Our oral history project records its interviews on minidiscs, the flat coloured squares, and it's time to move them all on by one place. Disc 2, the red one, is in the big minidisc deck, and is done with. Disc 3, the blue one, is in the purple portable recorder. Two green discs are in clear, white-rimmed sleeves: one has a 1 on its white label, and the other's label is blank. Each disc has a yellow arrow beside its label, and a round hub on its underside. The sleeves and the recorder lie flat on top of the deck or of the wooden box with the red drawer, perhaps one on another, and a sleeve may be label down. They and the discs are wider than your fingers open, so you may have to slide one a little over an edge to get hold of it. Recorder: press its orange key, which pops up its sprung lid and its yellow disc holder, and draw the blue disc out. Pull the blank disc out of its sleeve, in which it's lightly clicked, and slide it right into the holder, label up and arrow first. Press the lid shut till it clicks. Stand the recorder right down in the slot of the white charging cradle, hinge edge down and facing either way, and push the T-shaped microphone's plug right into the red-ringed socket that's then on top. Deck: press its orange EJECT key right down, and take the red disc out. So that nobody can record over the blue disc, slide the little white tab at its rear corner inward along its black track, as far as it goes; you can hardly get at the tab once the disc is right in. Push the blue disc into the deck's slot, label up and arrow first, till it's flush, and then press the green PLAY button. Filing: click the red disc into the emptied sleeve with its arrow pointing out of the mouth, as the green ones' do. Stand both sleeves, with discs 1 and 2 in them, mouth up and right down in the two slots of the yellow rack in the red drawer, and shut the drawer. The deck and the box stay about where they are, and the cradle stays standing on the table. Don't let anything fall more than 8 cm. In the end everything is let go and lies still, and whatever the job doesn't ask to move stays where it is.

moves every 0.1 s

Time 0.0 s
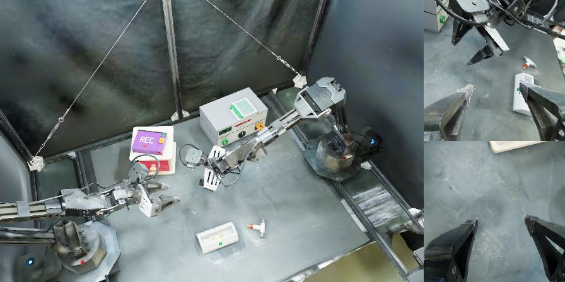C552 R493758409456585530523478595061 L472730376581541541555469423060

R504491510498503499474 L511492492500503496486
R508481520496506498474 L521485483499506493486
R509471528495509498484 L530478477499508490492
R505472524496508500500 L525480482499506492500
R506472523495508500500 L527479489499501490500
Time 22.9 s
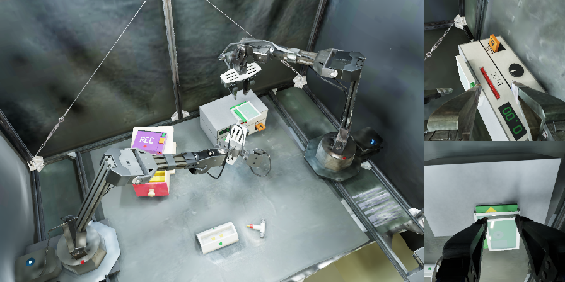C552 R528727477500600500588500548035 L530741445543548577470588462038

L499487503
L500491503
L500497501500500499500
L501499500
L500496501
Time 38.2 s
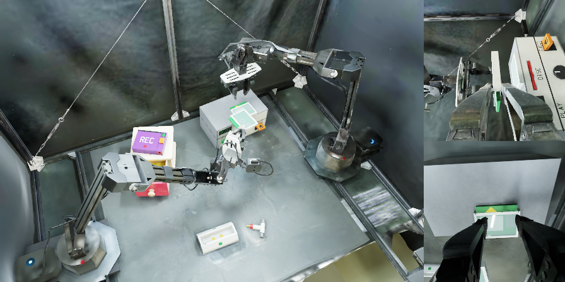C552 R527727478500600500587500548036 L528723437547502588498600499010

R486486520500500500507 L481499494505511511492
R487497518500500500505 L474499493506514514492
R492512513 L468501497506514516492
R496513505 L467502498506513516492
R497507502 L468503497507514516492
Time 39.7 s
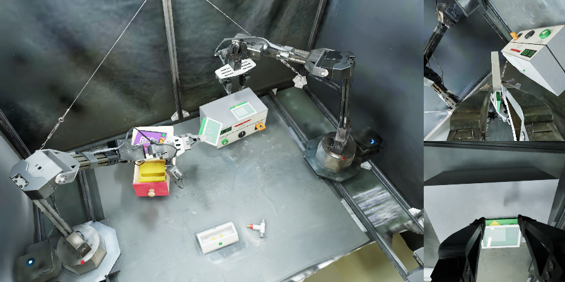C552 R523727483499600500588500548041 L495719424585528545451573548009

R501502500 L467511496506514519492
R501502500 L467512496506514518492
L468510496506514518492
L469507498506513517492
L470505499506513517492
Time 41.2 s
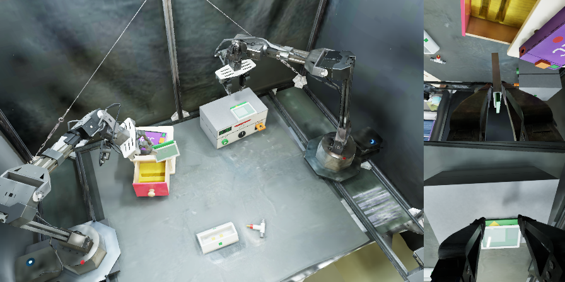C552 R523728483500600500587500548041 L455720409557582507473511596009

L470503500506513515492
L471503501506512515492
L475504502505510513492
L480504503504509510492
L488508505502505506492
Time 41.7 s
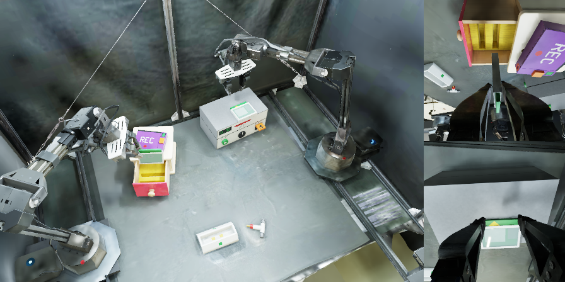C552 R523728483500600500587500548041 L445721406542591505489499599009

L493511507501502503492
L496513508500500502492
L497515506
L497517505498500501492
L497517504498501501492
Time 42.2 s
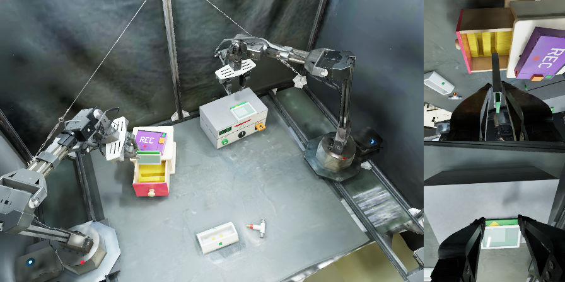C552 R523728483500600500587500548041 L443723407538592507493495600009

L497517504498501502492
L498514505
L498513505
L500512504497499500492
L500511505497499500492
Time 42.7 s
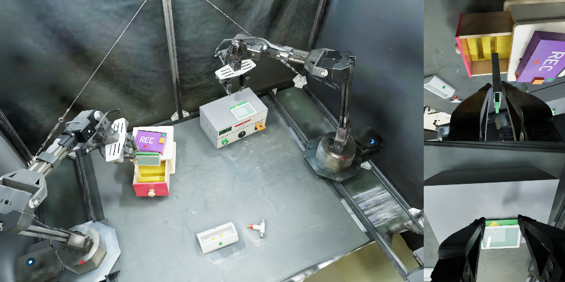C552 R523728483500600500587500548041 L442724407537593507495494600009

L500511504497499500492
L500510504497499500492
L500510505497499500492
L500510504497499500492
L500510505497499500492
L500510505497499500492
L500510505497499500492
L500510504497499500492
L500510505497499500492
L500510505497499500492
L500510505497499500492
L500510504497499500492
L500510505497499500492
L500510505497499500492
L500510505497499500492
L500510505497499500492
L500510505497499500492
L500506504
L500503503
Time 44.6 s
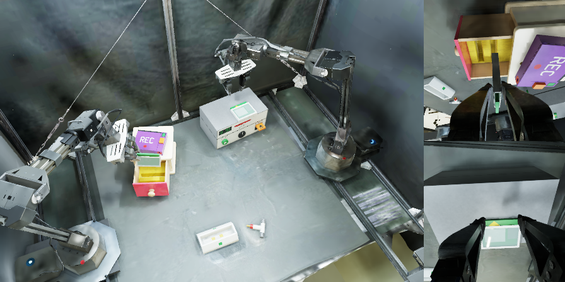C552 R523728483500600500587500548041 L442727407537593505494497600009

L500501502
hold
hold
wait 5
R499511500 L501506501
R499521500 L502511502499499500492
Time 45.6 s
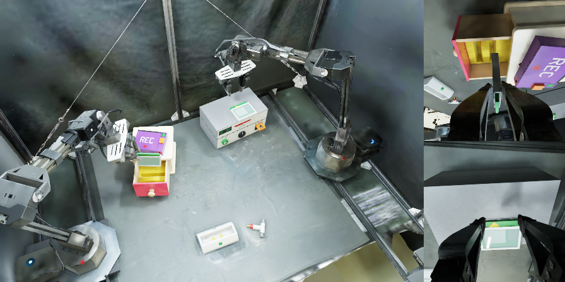C552 R523730483500600500587500548041 L442728408537593505494497600009

R499519500 L502512501
R500517500 L502515499
R500514501 L502517497
R500511500 L501514497
R501508498 L501512497
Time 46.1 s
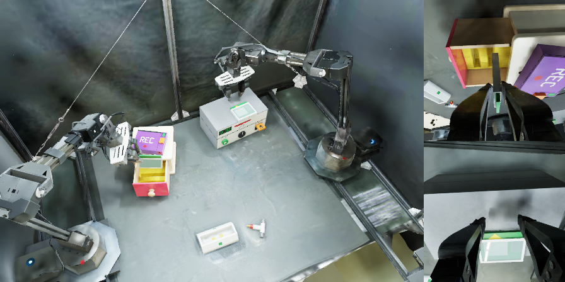C552 R523736483500600500587500548041 L442732409537593505493497600009

R502505496 L501512496
R502504496 L501513496
R502502495 L501512496
R502500493 L501510496
R502499491 L501510496
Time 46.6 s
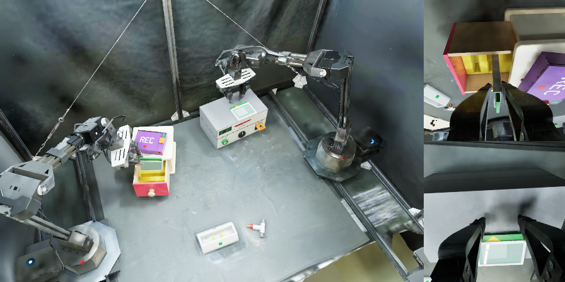C552 R524738483500600500587500548041 L442736409537593505493497600009

R503500489 L501510496
R502499491 L501508496
R501499493 L501505496
R500499495 L501503496
R500499495 L500503495
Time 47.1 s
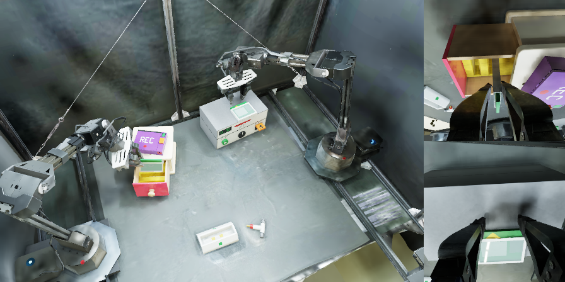C552 R525738481500600501588500548041 L442738409537593505493498600009

R500499496 L501502496
R500499496 L501501498
R499499496
R499499496 L501501498
R499499497
R499499498
hold
R499500498
R499500498
hold
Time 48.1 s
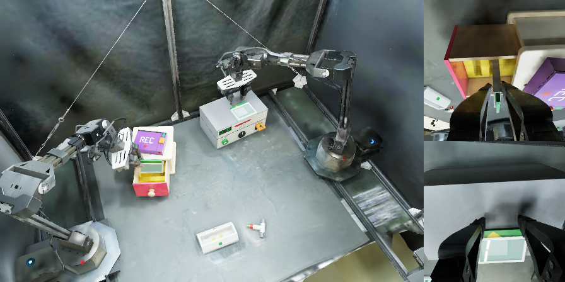C552 R525738480500600500588500548041 L442739409537593505493498600009

hold
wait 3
R503499494 L500502500
R506499489 L500504500
R506499489 L500504500
R505499492 L500503500
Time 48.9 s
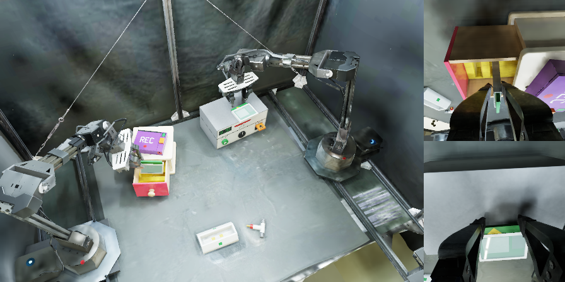C552 R526738477500600500587500549041 L442740408537593504493498600009

R504499493 L500503500
R505500493 L500504500
R504499493 L500503500
R503499496 L500504500
R502499499 L500505501
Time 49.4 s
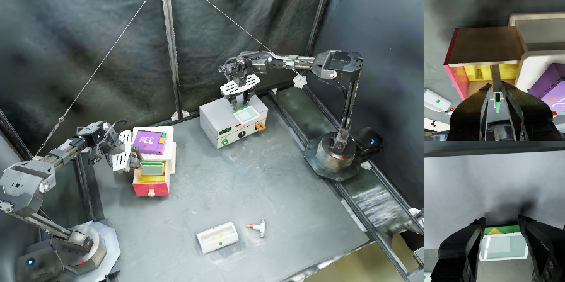C552 R528738474500600500587500549042 L442741408537593504493498600010

L500506501
L500506500
L500504500
hold
hold
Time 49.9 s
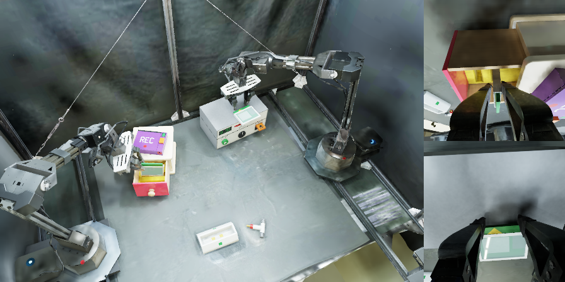C552 R528738474500600500587500549042 L442743408537593504493498600010

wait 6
R498491503 L501500500
R496482506 L503501501
R496473504504496500495 L502502501500501498492
R498469500507492499495 L501504500500501497492
R500473494511487498500 L498505501500500496492
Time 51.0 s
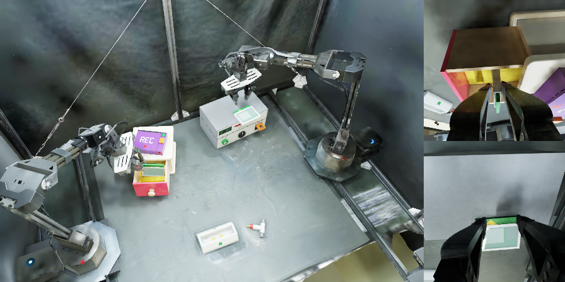C552 R529731475502600505585495552038 L443744408539592504495498600010

R499479489513484497500 L497504501500499495492
R499485488514482497500 L496504501500498494492
R502490488514482496500 L496504501500498494492
R504493488515482496500 L497504501500498495492
R503494489515482496500 L497505501500498495492
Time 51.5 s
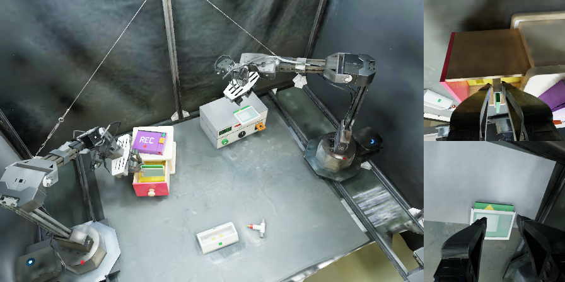C552 R530725470503596526569479569038 L442746408546589505495497600010

R503495488515482496500 L496505501499499495492
R503496489515482495500 L496504501499499494492
R503497489515482495500 L497503501499498496492
R502499489515482495500 L498501500
R503500489515482495500
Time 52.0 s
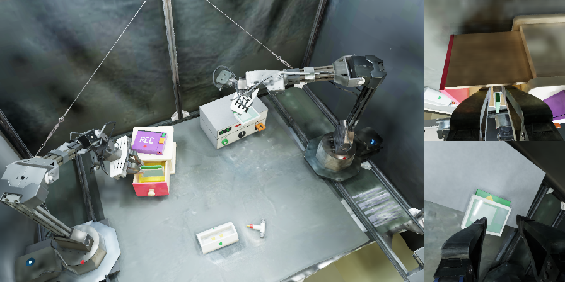C552 R532724465499588547548459578038 L442747408550586504495498600010

R502500488515482496500
R502501488515482496500 L498500501
R502502488515482495500 L498500501
R502503489515482495500
R502505489515483496500 L498499501
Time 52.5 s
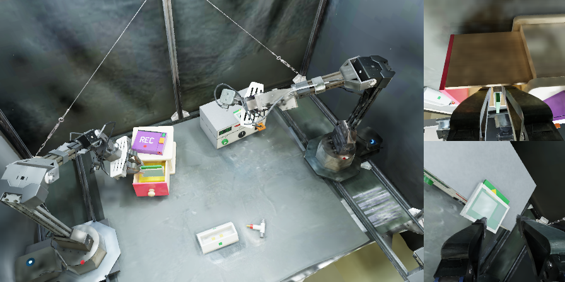C552 R534724460490576564523440576038 L442747408550586504494498600010

R502506489515483496500 L498500501
R502506488515483496500
R501507488515483496500
R502508487515483496500
R502509487515483496500
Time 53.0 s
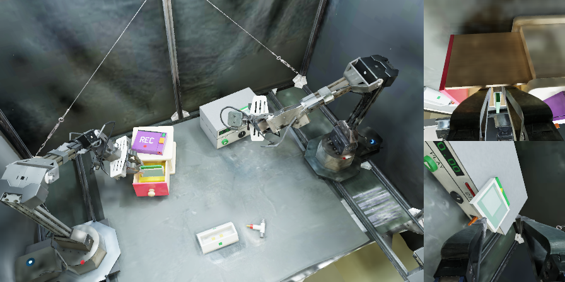C552 R536727454476562574501424564038 L442747408551586505494498600010

R502510487515483496500
R501511488515484496500
R501511489513486496500
R501511492511488496500
R501512494509491496500
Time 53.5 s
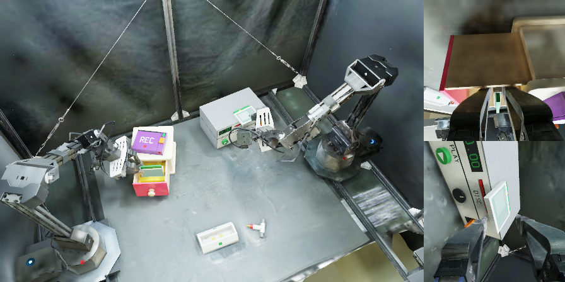C552 R537730450462551577485414549038 L441747408551586505493498600010

R500511494508492497500
R500510494508493497500
R501511494508493497500
R501511494507493497500
R500508496506495498500
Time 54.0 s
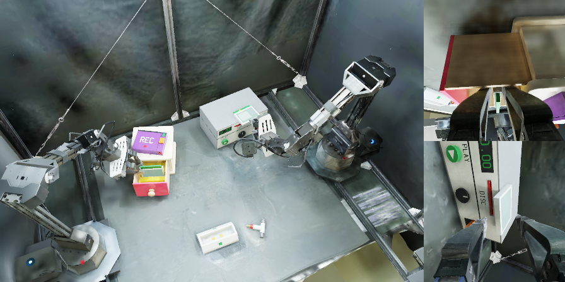C552 R537733448455545577479411539038 L441747408551586505493498600010

R500506498504497499500
R500505499
R500505499
R500505499
R500505499
R500505499
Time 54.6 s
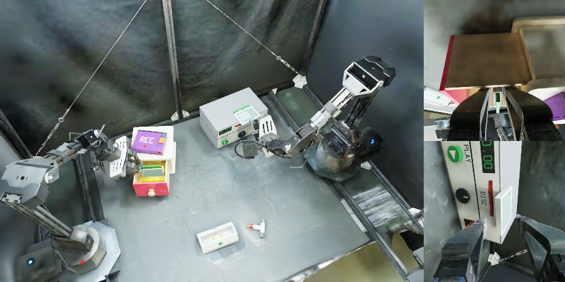C552 R537733448454543577478410537038 L441747408551586505493498600010

R499504499
R500503499
hold
hold
hold
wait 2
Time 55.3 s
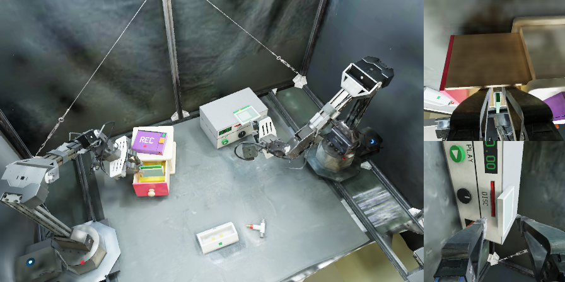C552 R537734447454543578477410536038 L441747408551586505493498600010

hold
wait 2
R498502503506500504500 L500501501
R497503506513500508500 L500504500501501501492
R497504507517500510500 L500504500
R497504508519499510500 L500503500
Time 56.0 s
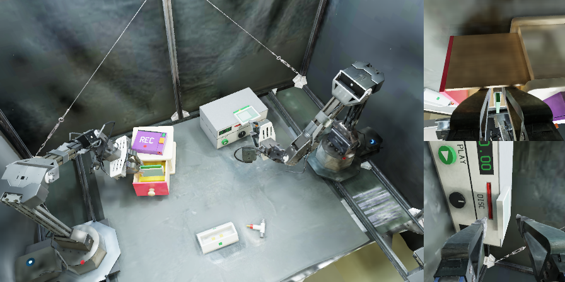C552 R536736449451526583487404523038 L441748409550586505494497600010

R497504508520499510500 L500503498
R498504508520499510500 L499503499
R497502510515499507500 L499503498499500500514
R496500511510500505500 L499503498499500500508
R498500511505501502500 L500502498499500500505
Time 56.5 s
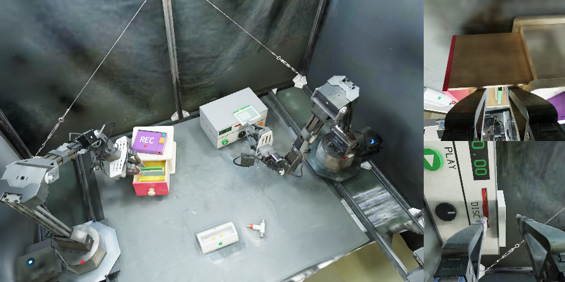C552 R534737452447502585499400501038 L441748408551586505494498600016

R498499510 L499502501
R498499510 L499503500
R499499509 L499503500
R498499509 L499502501
R498499509 L499502501
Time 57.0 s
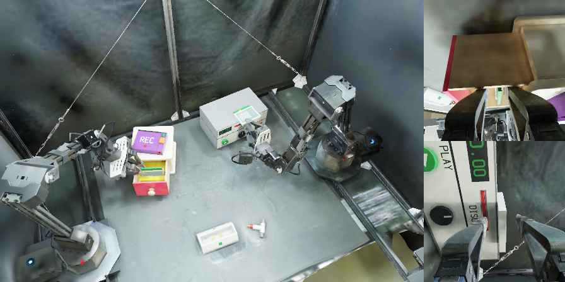C552 R533737455447500585499400500038 L442748408551586504494498600016

R498499509 L499503500
R499499506 L499503500
R500499504 L499502501
R501499503 L499503500
R501499503 L499503500
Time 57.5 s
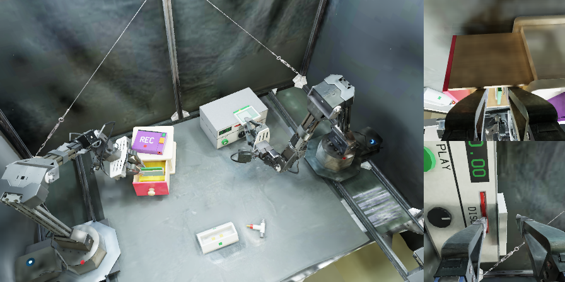C552 R532737456447500585499400500038 L442748408551586504494498600016

R501499502 L499502501
R501499502 L499502501
R500499502 L499503500
R500499502 L499503500
R501499502 L499503500
R501499502 L499502501
R501499502 L499502501
L499502501
L499502500
L499502501
R501499502500501501463 L499493501
R500499501500501501463 L500485501
R500499501500501500477 L500480501
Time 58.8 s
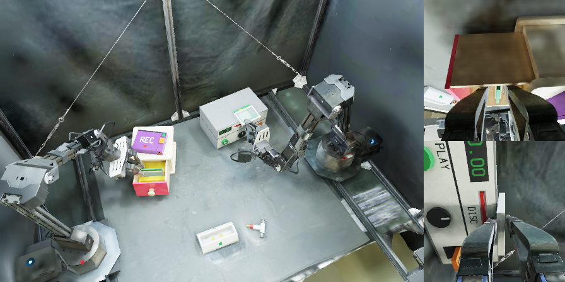C552 R532737457448500585500400500010 L441746407550586503494500600016

R500499501500500500491 L500477503
R500499501500500500491 L501479504
R500499501500500500491 L501485503
L500486504
L501486504
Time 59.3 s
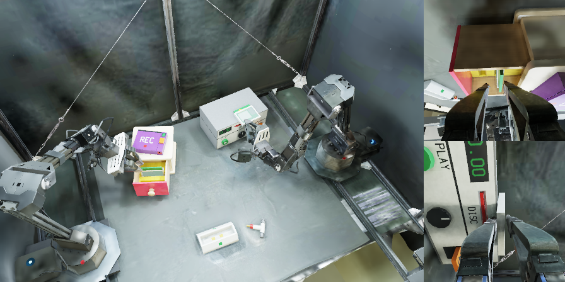C552 R532737457448500585500400500010 L441741407550586503494500600016

L501485503
L501485504
L501485504
L501487503
L501490503
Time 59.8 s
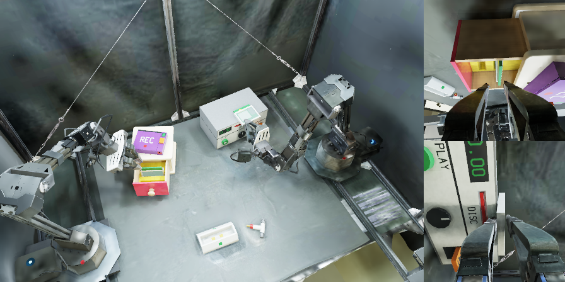C552 R532737457448500585500400500010 L441738407550586503494500600016

L501492504
L501493504
L501493504
L501494504
L501494504
L501494504
L501494503
L501494504
L501495502
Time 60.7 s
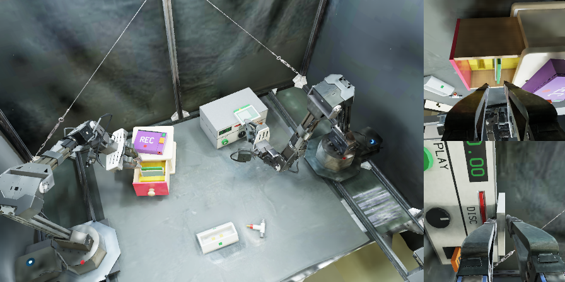C552 R532737457448500585500400500010 L441737408550586504494499600016

L500496502
L501496502
L501496502
L501496502
L500496502
L501496502
L501496502
L501496502
L501496502
R501490497 L507493502497494498522
R503480495 L513490502492487497522
R500478481501496499491 L518487502489484497513
R496482468503492498491 L520487501489483497500
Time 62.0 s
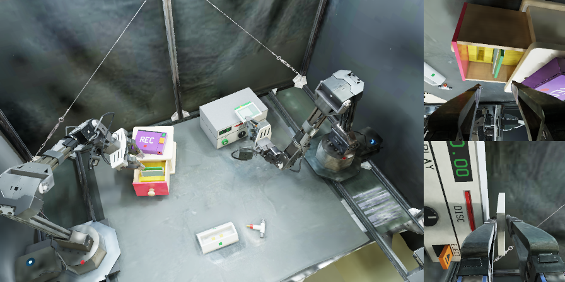C552 R533731454446500584498400499010 L444735408552585503477510597037

R496490473503493498491 L514491501493490497500
R495493471503492498491 L512492501495492498500
R492494467504491497491 L511492501494491498500
R490493458505488497491 L513491501492489497500
R492495468503492499491 L510493501495493498500
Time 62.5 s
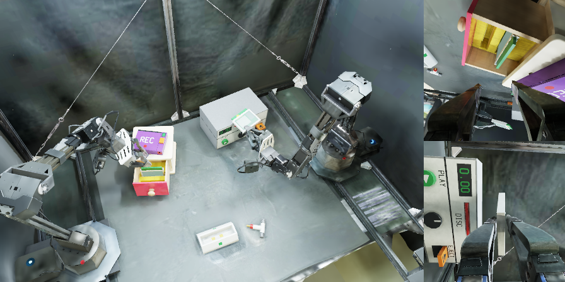C552 R530728440435498576493401492010 L449733408554584502463521590038

R492495468503492499491 L510493501495493498500
R490495464504491497491 L511494500493491498500
R489495456505488496491 L514493500492490497500
R491497467504491498491 L511494501494493498500
R491497468504491498491 L510494501494493498500
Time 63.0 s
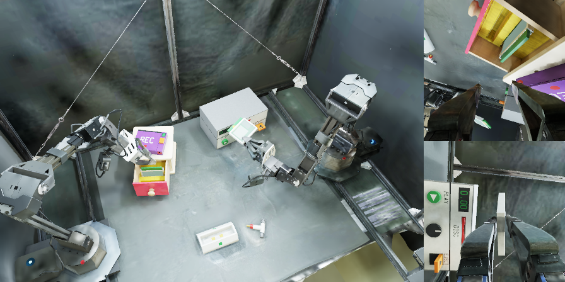C552 R528726427425497566491402485010 L452731409556583502452531582038

R490497464505490497491 L511494501493491498500
R489496456505487496491 L512493501491489498500
R492499465503490497491 L510495500494493498500
R491498465503490497491 L510494500494493498500
R490497462504490497491 L511494501493491498500
